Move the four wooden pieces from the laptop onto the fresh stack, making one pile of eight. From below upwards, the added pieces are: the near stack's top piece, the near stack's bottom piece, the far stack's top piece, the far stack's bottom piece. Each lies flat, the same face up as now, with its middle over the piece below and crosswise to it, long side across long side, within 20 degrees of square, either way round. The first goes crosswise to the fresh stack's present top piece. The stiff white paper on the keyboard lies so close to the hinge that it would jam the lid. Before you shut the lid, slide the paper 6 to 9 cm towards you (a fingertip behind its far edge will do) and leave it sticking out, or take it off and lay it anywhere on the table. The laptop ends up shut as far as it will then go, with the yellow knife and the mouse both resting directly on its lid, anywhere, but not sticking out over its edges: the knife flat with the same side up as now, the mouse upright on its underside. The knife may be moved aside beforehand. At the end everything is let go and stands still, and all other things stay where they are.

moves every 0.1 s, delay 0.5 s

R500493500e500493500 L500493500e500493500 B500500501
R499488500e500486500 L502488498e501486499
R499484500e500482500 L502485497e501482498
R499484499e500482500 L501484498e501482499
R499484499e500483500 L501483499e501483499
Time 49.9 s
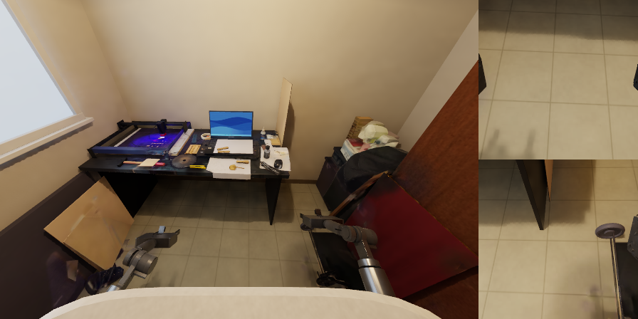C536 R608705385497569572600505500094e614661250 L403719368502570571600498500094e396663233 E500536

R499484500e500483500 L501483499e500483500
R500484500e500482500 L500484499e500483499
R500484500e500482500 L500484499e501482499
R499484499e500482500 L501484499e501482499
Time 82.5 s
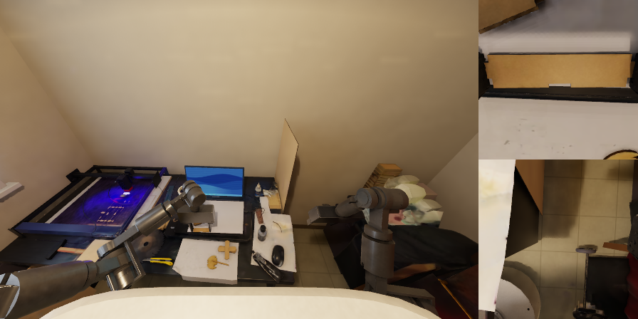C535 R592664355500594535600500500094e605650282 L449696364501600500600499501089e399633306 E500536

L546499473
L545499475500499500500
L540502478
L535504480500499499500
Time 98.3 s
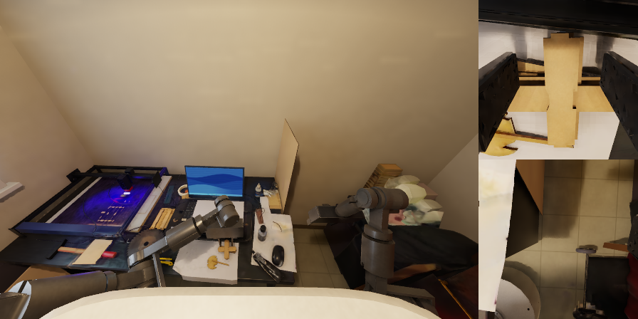C535 R592664355500594535600500500094e605650282 L483699348500600501600500505052e424636301 E500536

L454498536500487500500e469486518
L458500533500489501500
L464501529500492501500
L473506522500495500500
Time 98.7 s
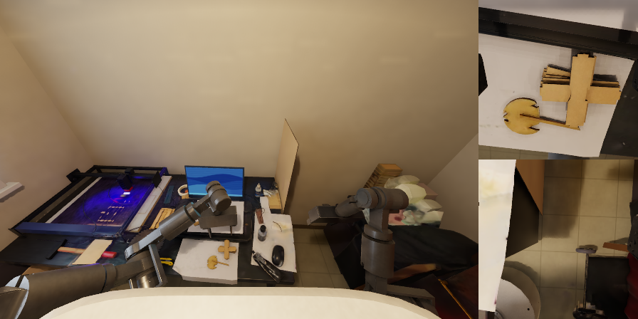C535 R592664355500594535600500500094e605650282 L474687355501600500599499514093e420632306 E500536

L479511517
L490514509
L497515502
L500511499
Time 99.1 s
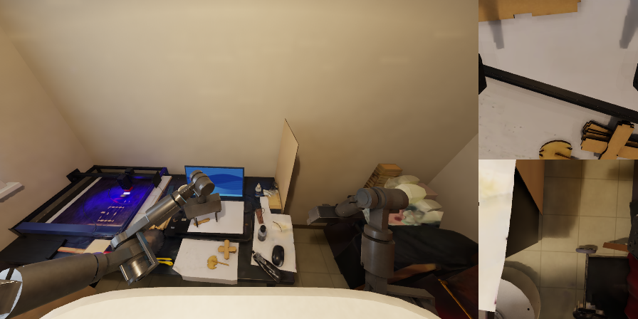C535 R592664355500594535600500500094e605650282 L455687370500600500595500531094e408628311 E500536

L500507499
L500505500
L500504500
L500502500
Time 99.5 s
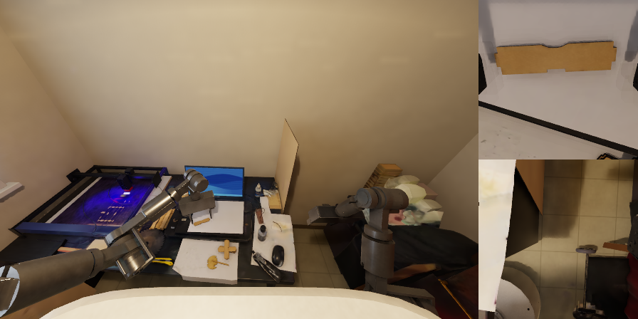C535 R592664355500594535600500500094e605650282 L448692376500600500594499534094e404626313 E500536

Le495498502
Le495498502
hold
hold
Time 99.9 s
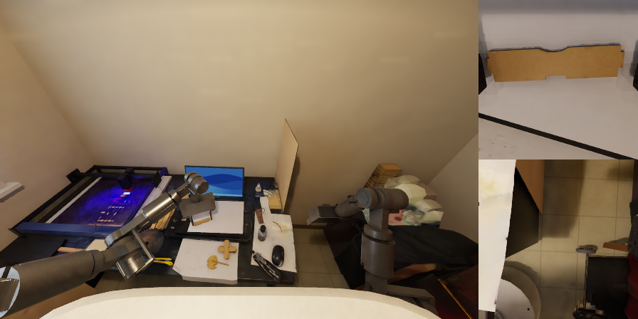C535 R592664355500594535600500500094e605650282 L448695376501600500594499534094e404627312 E500536

hold
hold
hold
L498500500500498500500
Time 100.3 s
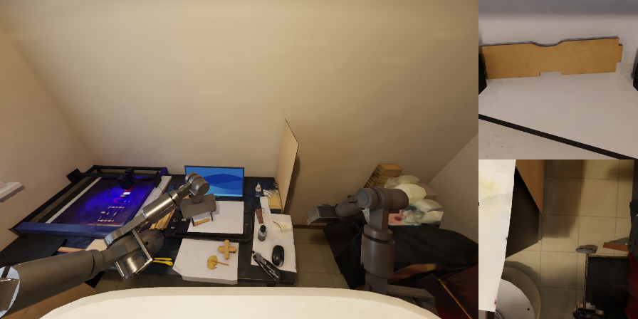C535 R592664355500594535600500500094e605650282 L449696375501600500594499533094e404627313 E500536

L497500501500496500500
L497500501500496500500
hold
L498500500
L497499500
L498499500
hold
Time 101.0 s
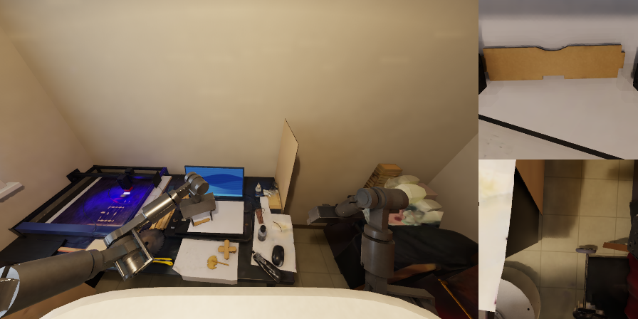C535 R592664355500594535600500500094e605650282 L448695376501600500593499537094e404627312 E500536

hold
hold
hold
L500501500
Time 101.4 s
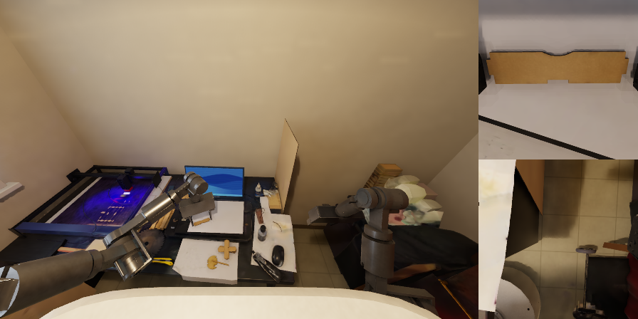C535 R592664355500594535600500500094e605650282 L447695376501600500592499538094e403627312 E500536

L499502500
L499503500
L500503500
L500503500
L500503500
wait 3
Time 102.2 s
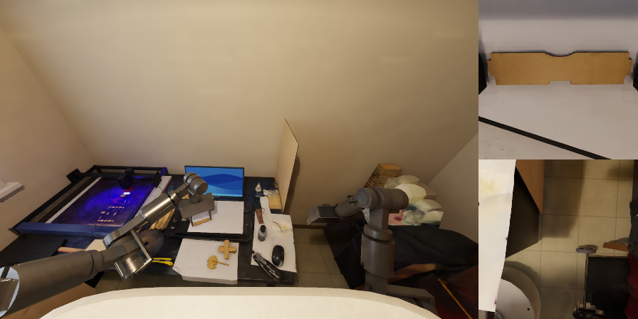C535 R592664355500594535600500500094e605650282 L447696376501600500592499538094e403627312 E500536

hold
L500500500500500500491
L500500500500500500491
hold
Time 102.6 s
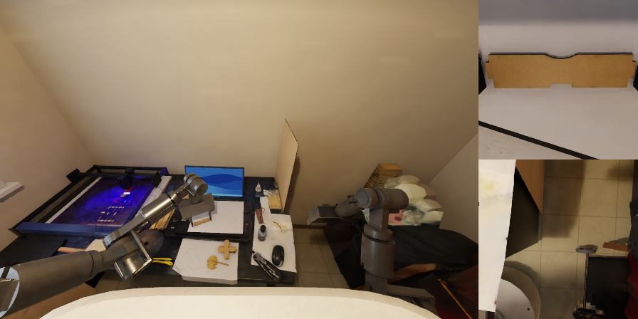C535 R592664355500594535600500500094e605650282 L447697376501600500592499539094e403627312 E500536

hold
hold
L500489500500500500506
L500479500
L514478488500502500500
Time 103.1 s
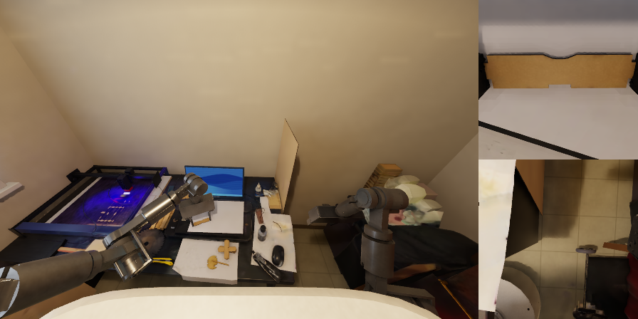C535 R592664355500594535600500500094e605650282 L447697376501600500592499539089e403627312 E500536

L528480476500505500500
L537490467500509500500
L544498462500512500500
L544500461500514500500
L544500462500514500500
L539501466500512500500
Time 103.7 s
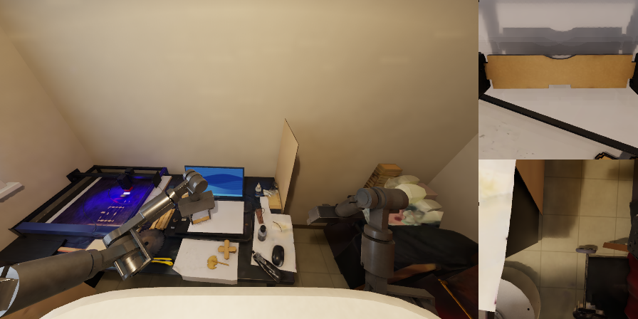C535 R592664355500594535600500500094e605650282 L449690373500600501593500537089e404627312 E500536

L535501470500510500500
L526507477500506500500
L520513483500503500500
L510515491
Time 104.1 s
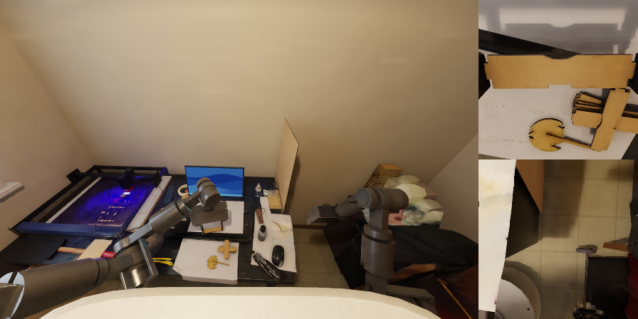C535 R592664355500594535600500500094e605650282 L468688357500600500598500519089e413631308 E500536

L503515497
L500508500
Le503503496
Le503502496
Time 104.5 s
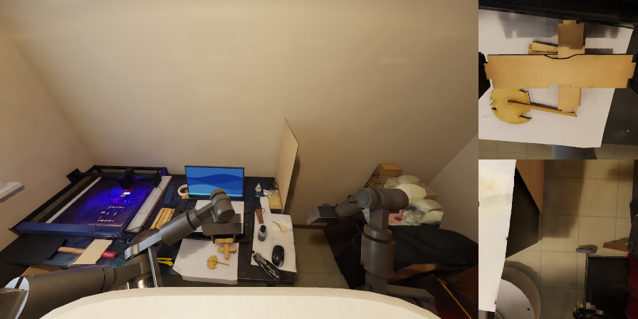C535 R592664355500594535600500500094e605650282 L482690345500600501600500506089e421634304 E500536

hold
hold
hold
L501505496
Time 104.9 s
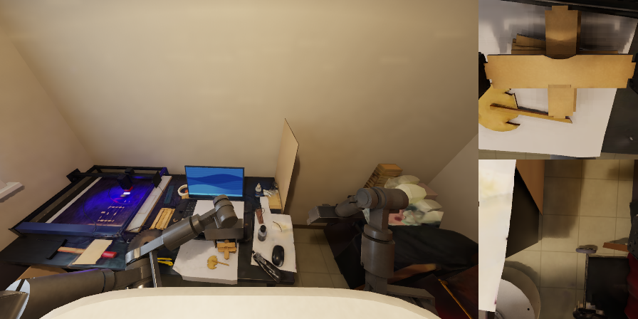C535 R592664355500594535600500500094e605650282 L483695344500600500600500505089e421636302 E500536

L501509492
L501510494
L500509497
L500506499
L500504500e504504494
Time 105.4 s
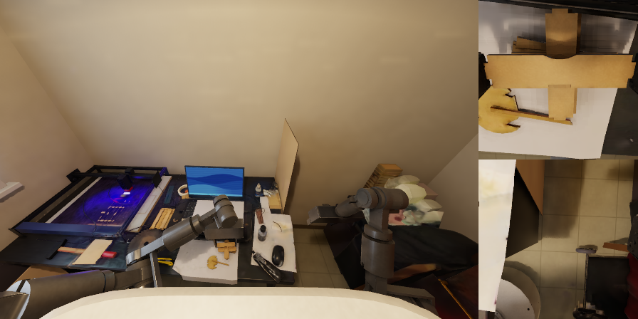C535 R592664355500594535600500500094e605650282 L483696344500600501600500505089e422636301 E500536

Le504503494
hold
hold
hold
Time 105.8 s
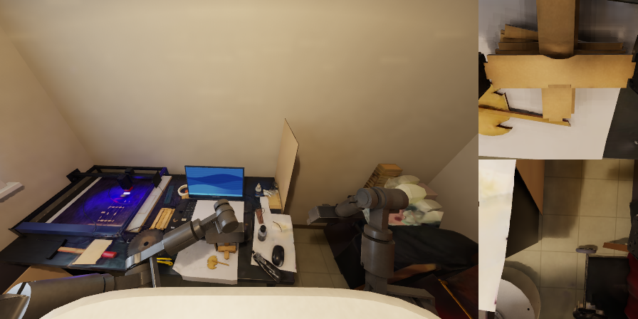C535 R592664355500594535600500500094e605650282 L485699342501600500600499505089e422638299 E500536

L500500499500500500514
L500500499500501500506
hold
hold
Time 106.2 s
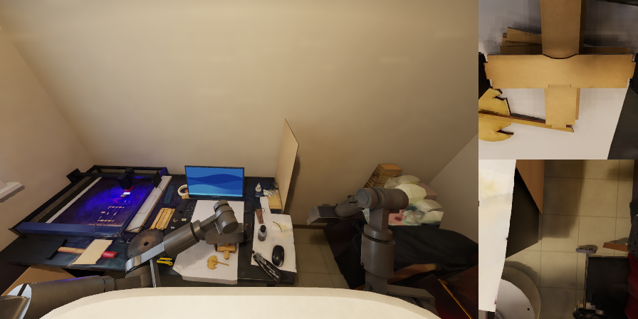C535 R592664355500594535600500500094e605650282 L484700342500600501600500506089e423639297 E500536

hold
hold
L500489500
L500477500
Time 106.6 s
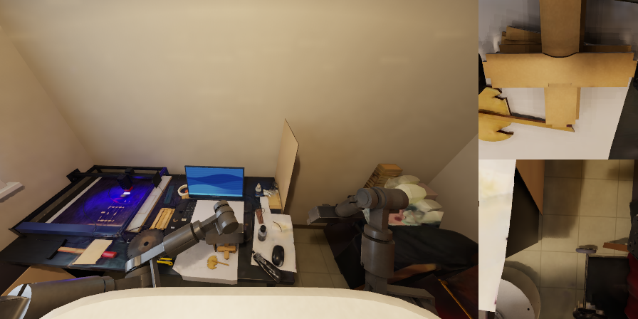C535 R592664355500594535600500500094e605650282 L484701342500600501600500505094e423639297 E500536

L498464508504500500500
L497456516508500500500
L491470537515501500487
L486486556521502500487
L483495561524503500481e478507497
L483499562526503500484e478515487
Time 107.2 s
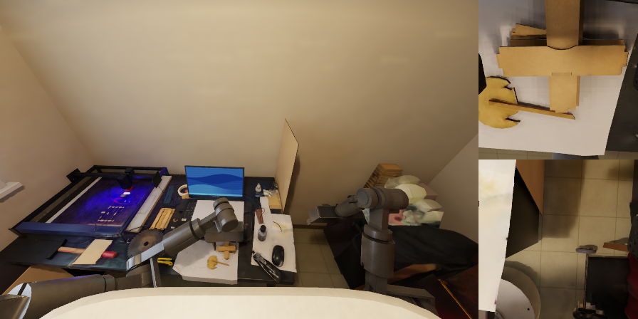C535 R592664355500594535600500500094e605650282 L483694342500600502600500505094e423638299 E500536

L484501561527502500480
L484501561528502500484
L484502559525502500481e484517479
L484503557522503500484e494517477
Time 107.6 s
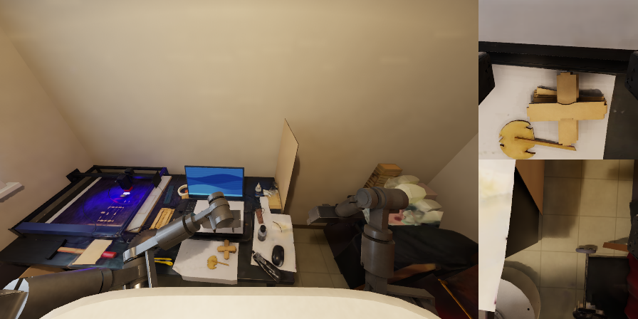C535 R592664355500594535600500500094e605650282 L480683360501596527600499502078e418636302 E500536

L490508549517502500485
L492511543512501501488
L496513533506501500495e510499499
L500516525e516498500
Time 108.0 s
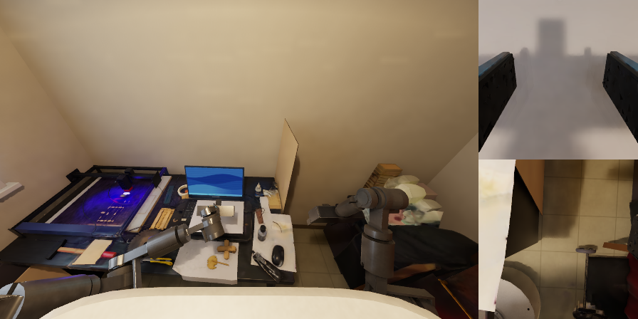C535 R592664355500594535600500500094e605650282 L473682388502577563600499498049e407641298 E500536

L501513517
L502508512
L501503507
hold
